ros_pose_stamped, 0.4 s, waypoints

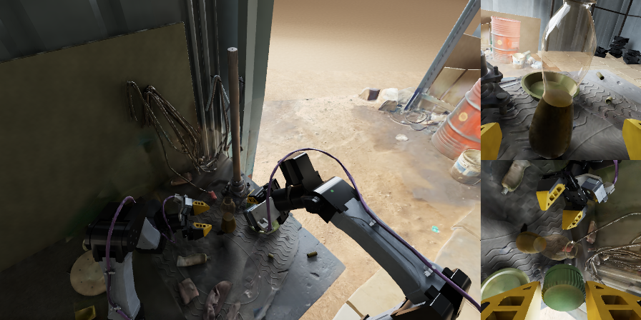R 280 -8 288, 23 69 -68, 54 49 68, 27. L 344 146 107, 22 -98 -1, -96 -22 20, 81. Camera -95 25 867, 69 2 -73, 4 -100 2
right_pose: {position: {x: 0.2800, y: -0.0076, z: 0.2882}, orientation: {x: -0.308, y: -0.864, z: -0.399, w: 0.010}}
right_gripper: {position: 0.0272}
left_pose: {position: {x: 0.3440, y: 0.1464, z: 0.1072}, orientation: {x: 0.597, y: -0.387, z: 0.503, w: 0.491}}
left_gripper: {position: 0.0807}

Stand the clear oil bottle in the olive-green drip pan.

right_pose: {position: {x: 0.2726, y: -0.0516, z: 0.2495}, orientation: {x: -0.207, y: -0.968, z: -0.115, w: -0.081}}
right_gripper: {position: 0.0000}
left_pose: {position: {x: 0.3453, y: 0.1472, z: 0.1049}, orientation: {x: 0.555, y: -0.443, z: 0.535, w: 0.458}}
left_gripper: {position: 0.0816}
